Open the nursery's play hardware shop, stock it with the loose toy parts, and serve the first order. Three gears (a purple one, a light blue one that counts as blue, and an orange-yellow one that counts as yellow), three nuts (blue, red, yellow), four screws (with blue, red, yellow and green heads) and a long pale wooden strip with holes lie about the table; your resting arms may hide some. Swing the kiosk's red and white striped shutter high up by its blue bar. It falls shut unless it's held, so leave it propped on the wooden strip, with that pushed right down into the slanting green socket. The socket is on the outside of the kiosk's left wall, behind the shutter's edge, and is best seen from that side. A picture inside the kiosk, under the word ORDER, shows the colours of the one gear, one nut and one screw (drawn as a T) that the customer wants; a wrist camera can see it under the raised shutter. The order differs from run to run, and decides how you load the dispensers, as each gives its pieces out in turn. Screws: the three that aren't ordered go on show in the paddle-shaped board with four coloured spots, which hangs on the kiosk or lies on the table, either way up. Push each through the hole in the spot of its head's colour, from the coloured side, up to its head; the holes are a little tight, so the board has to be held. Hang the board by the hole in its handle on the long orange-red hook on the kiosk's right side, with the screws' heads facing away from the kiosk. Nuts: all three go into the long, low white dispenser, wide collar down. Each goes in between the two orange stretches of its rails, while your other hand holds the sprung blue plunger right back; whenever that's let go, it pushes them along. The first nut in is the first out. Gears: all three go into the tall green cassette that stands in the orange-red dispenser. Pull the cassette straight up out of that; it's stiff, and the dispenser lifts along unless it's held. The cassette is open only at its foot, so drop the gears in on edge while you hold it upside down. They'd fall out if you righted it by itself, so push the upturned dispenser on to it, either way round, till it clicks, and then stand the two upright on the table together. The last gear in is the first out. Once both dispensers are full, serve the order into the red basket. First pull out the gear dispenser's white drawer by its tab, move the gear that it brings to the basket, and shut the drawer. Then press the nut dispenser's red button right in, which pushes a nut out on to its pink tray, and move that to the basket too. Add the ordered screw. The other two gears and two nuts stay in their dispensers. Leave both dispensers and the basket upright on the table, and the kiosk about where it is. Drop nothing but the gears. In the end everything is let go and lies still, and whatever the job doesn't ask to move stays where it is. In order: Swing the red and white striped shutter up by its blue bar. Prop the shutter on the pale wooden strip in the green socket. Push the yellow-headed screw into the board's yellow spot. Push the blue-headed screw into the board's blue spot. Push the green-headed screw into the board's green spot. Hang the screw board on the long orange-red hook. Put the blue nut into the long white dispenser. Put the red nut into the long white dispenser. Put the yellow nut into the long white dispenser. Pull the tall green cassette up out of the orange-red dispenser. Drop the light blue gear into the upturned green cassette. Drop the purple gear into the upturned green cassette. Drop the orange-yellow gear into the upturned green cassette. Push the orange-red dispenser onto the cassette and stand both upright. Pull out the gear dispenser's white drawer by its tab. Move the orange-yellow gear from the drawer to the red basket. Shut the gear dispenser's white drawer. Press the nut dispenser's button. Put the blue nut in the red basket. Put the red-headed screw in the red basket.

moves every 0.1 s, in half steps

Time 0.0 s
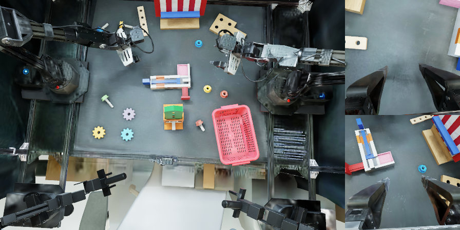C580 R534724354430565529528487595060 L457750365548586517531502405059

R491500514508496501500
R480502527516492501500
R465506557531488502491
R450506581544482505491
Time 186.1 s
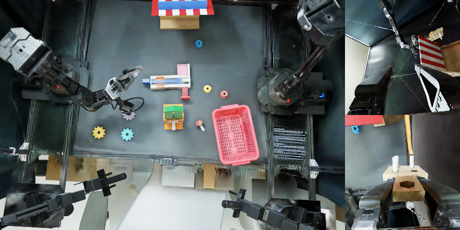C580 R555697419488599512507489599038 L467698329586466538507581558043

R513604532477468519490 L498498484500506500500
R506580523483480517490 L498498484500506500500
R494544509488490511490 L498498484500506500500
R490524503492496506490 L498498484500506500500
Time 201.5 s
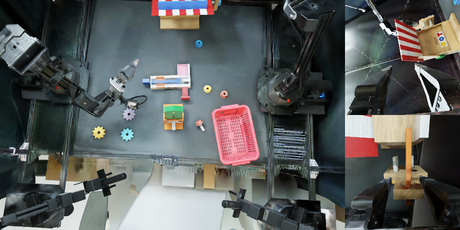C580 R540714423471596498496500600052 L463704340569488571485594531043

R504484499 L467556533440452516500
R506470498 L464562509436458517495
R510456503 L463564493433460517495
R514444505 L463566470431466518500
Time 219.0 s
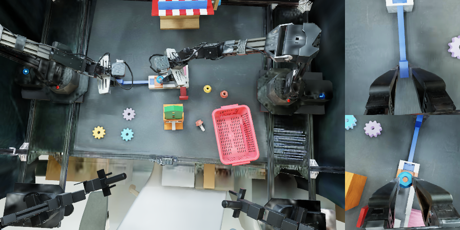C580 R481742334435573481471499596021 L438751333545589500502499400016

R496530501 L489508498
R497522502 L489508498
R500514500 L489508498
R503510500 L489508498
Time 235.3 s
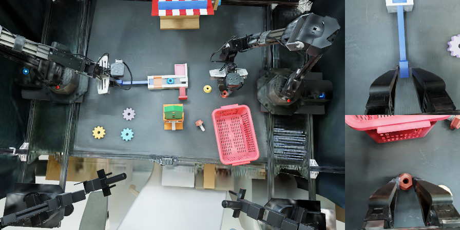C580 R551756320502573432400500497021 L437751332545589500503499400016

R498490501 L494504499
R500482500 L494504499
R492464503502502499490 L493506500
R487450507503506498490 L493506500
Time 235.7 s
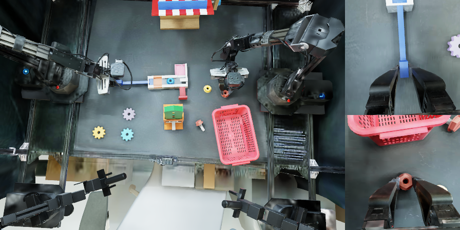C580 R551752320502574432400501498021 L437751332545589500503499400016

R459444522512520499490 L494504499
R436444531519530499490 L493506500
R406442544523548501490 L494504499
R388442549526562501490 L493506500
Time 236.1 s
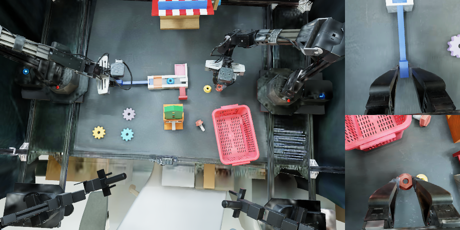C580 R540743326490580441403504522021 L437751332545589500503499400016

R370440550522570506490 L493506500
R364438544515570511490 L493506500
R354450537508568514490 L494504499
R346460530502566516490 L493506500
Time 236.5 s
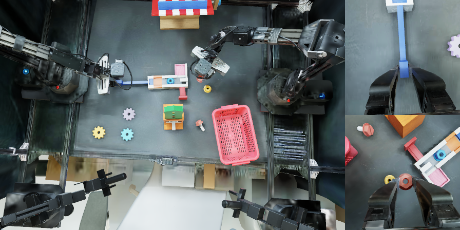C580 R522736332468584456418499558021 L437751332545589500503499400016

R338478521496564518490 L493506500
R333488515494564519490 L493506500
R338498509490562520490 L493506500
R345500504488558521490 L493506500
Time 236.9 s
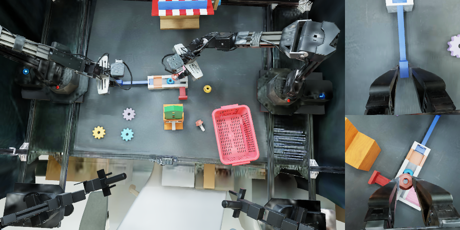C580 R493736334445579471451498587021 L437751332545589500503499400016

R378512502489548518490 L494504499
R408522500491536514490 L494504499
R445528503494522509490 L493506500
R470532507497512507490 L493506500
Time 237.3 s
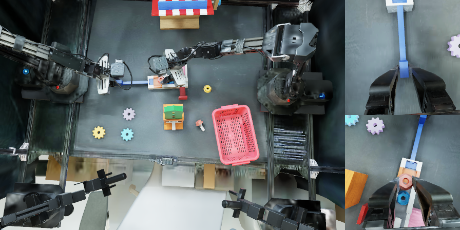C580 R480743334437574478469501595021 L437751332545589500503499400016

R481520509500506507490 L494504499
R487514507 L494504499
R492504506 L493506500
R494496505 L493506500
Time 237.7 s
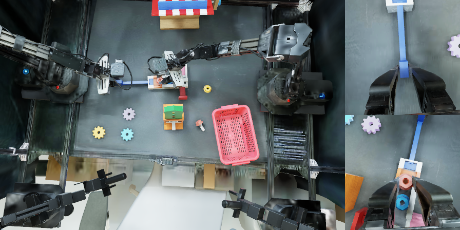C580 R479746334435573479470501595021 L437751332545589500503499400016

R494494505 L494504499
R494492505 L493506500
R494492505 L496504501
R494492505 L494504499
R492492503 L494504499
R494492505 L493506500
R494492505 L494504499
R494492505 L494504499
R492492506 L493506500
R494492505 L493506500
R494492505 L494504499
R494490505 L493506500
R492490506 L493506500
R494490505 L493506500
R494492505 L493506500
R494492505 L494504499
R492490503 L494504499
R492490503 L493506500
R494490505 L494504499
R494492505 L493506500
R494492505 L493506500
R492490503 L493506500
R492492503 L496504501
R491492504 L494504499
R491496504 L493504500
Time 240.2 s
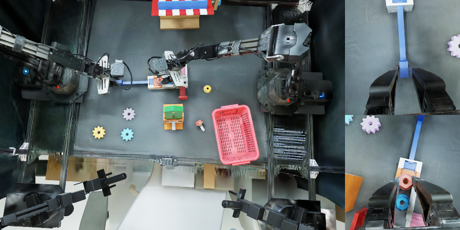C580 R479747334435573479470501596021 L437751332545589500503499400016

R488500504 L496504501
R485500503 L493506500
R484498505 L493506500
R484502505 L494504499
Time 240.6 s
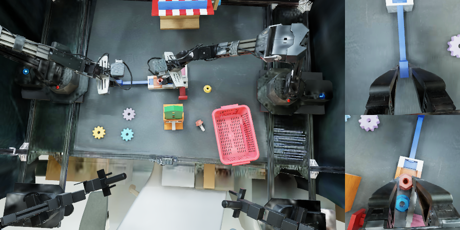C580 R479749334436574479470501595021 L437751332545589500503499400016

R484500505502500506490 L494504499
R485500506502500506490 L494504499
R486500505 L493506500
R491504504 L494504499
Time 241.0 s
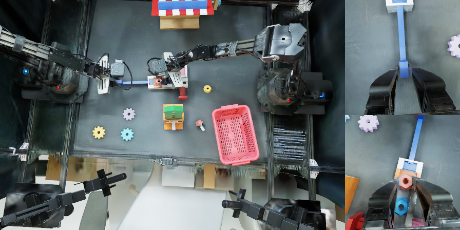C580 R478750334434573479470500595021 L437751332545589500503499400016

R491504504 L494504499
R492502506 L493506500
R494506505 L493506500
R494504505 L493506500
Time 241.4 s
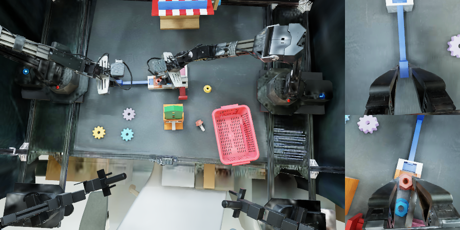C580 R478750334434572479470500596021 L437751332545589500503499400016

R495504504 L493506500
R495502504 L494504499
R495502504 L494504499
R500506503 L496504501
R502508499 L493506500
R500506500 L494504499
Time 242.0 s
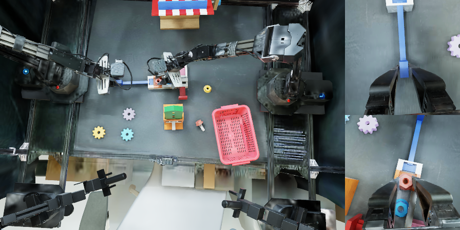C580 R478750334434572479470500596021 L437751332545589500503499400016

R502506499 L493506500
R502508499 L493506500
R501506502 L493506500
R503508500 L493506500
R503508500 L494504499
R503506500 L493506500
R503506500 L493506500
R503506500 L494504499
R503506500 L494504499
R502506499 L493506500
R500506500 L493506500
R502506499 L493506500
R502506499 L488506501
R502506499 L484504499
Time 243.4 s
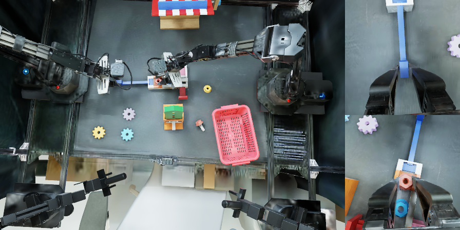C580 R477750334433572480471500596021 L437751332545589500503499400016

R502506499 L484506499
R503506500 L488506501
R503506500 L491504501
L490506500
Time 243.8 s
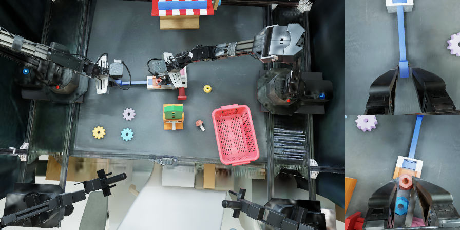C580 R478751334434572480471499596021 L436751332545589500503499400016

L493504500
L493504500
L491506501
L493504500
L493506500
L493506500
L493504500
L493504500
L493506500
L493506500
L491506501
L493504500
L493504500
L493506500
L493506500
L493506500
R499496498 L493504500
R499494498 L494504502
R499494498 L493506500
R499492498 L493506500
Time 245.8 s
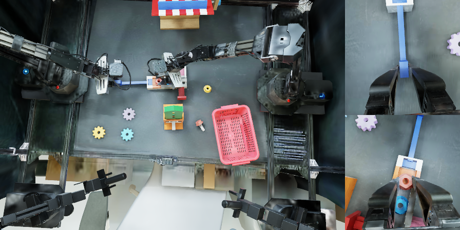C580 R478751335434573480470499596021 L436751332545589500502499400016

R496490498 L493504500
R496492498 L494504502
R497496500 L493504500
R496500498 L493506500
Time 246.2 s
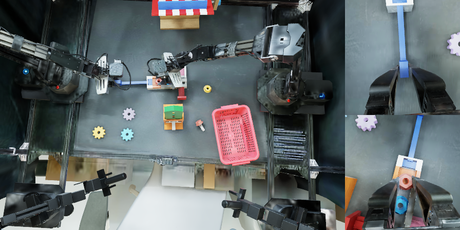C580 R478751335434573480470499595021 L436751332545589500502499400016

R497502500 L494506502
R497506500 L494504502
R499508498 L493506500
R500506500 L493506500
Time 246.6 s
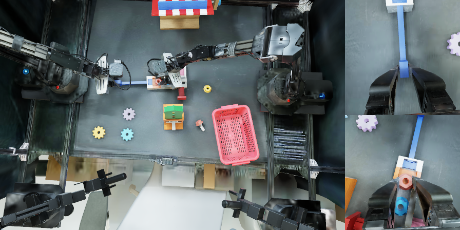C580 R478751334434572480470499595021 L436751332545589500502499400016

R500504500 L494506502
R500504500 L494506502
R500504500 L494504502
R501504502 L493506500
R500504500 L494506502
R501500502 L494504502
R500496500 L493506500
R500496500 L494504502
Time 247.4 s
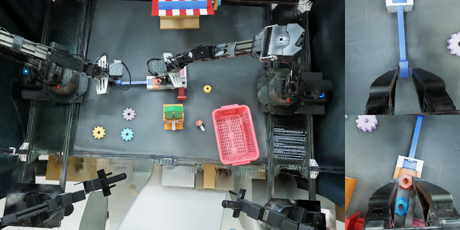C580 R478751334434572480470500596021 L436751332545589500502499400016

L494506502
R498496501 L494506502
L493506500
L493504500
